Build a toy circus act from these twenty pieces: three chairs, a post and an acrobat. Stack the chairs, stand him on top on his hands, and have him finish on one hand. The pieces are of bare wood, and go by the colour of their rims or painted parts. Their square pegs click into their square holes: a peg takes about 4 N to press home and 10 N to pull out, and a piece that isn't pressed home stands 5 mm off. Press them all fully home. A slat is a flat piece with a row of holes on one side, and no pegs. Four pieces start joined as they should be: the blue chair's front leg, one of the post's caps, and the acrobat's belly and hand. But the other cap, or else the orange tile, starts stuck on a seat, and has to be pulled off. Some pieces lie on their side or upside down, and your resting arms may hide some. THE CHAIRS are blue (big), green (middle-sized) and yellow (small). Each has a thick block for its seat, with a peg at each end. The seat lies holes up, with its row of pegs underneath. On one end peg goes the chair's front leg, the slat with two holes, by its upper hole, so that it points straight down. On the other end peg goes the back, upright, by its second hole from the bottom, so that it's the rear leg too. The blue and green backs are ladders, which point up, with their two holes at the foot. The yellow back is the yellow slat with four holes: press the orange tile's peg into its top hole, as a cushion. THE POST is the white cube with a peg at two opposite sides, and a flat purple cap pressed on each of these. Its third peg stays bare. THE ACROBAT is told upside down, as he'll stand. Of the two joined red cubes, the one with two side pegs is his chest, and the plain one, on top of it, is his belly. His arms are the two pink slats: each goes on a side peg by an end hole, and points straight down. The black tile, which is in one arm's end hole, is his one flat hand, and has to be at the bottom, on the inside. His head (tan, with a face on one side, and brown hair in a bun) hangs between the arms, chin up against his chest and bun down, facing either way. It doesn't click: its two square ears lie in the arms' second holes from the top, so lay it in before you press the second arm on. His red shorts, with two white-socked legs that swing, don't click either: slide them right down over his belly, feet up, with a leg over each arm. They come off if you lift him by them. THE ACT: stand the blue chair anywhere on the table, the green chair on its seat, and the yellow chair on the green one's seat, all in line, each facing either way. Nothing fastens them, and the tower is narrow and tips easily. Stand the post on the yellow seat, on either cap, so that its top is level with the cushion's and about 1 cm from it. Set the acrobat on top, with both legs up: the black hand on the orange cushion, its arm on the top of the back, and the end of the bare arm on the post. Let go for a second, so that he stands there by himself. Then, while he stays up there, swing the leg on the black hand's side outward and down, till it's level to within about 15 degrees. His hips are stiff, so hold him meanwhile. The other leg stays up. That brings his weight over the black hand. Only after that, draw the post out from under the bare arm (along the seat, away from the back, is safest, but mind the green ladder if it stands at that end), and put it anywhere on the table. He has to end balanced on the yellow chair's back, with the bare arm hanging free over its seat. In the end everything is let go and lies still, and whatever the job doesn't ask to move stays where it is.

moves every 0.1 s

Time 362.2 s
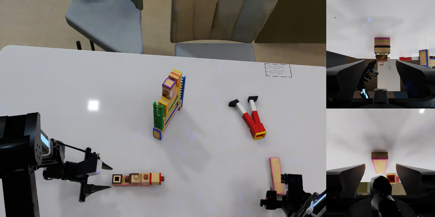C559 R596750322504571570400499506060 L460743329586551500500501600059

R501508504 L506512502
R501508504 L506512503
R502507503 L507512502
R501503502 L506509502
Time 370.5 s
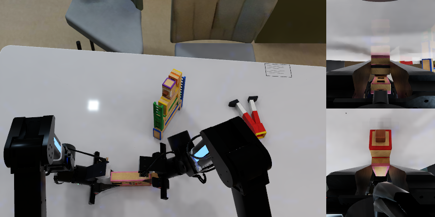C559 R486740330429570501500502400031 L465752330587550500500500600031

R508514497492506495490
R508513497496502496490
R508514495501499495490
R504504498503498496490
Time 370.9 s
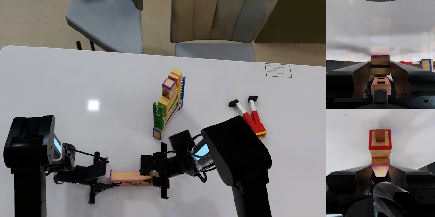C559 R486741330427568500500500400031 L465752330586550500500500600031

R500495502504499498490
R500496502503500498490
R501498501
hold
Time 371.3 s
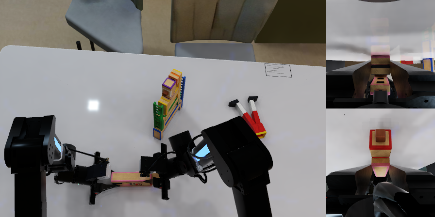C559 R486740329428569500501501400031 L465752329587550500500500600031

hold
hold
hold
hold
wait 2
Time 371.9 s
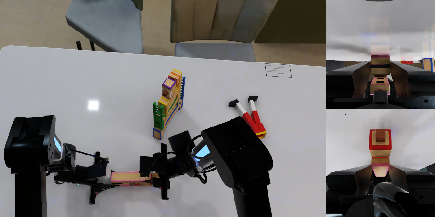C559 R486740329428570501501501400031 L465752330587550500500500600031

hold
R500500501500500499518 L499501500500500501518
R500500501500500499518 L499501500500500501518
R501501501500500500514 L499500500500500501514
L502498499
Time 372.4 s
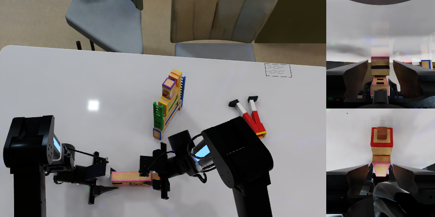C559 R486740330429570501500502400047 L464753330586551500499500600047

L503498499
L503498500
L502498501
L501498501
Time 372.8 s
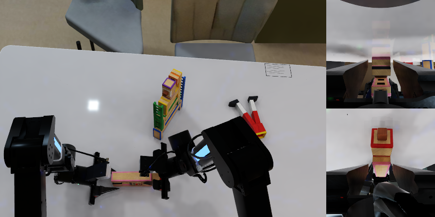C559 R487740330429570501500502400047 L464753329586551500500500600047

L501498501
hold
hold
hold
